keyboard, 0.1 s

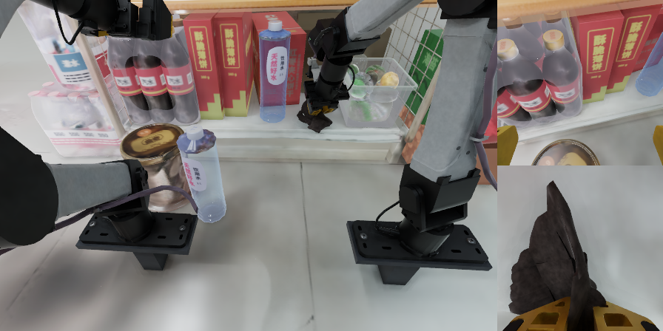R 182 366 632, -1 91 40, 100 -2 8, 10. L -203 114 516, 24 50 83, 96 0 -28, 93. Camera 410, -2 67 75, 100 4 0

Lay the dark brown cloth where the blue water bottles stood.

R> f2 w7 i1 e1 x10
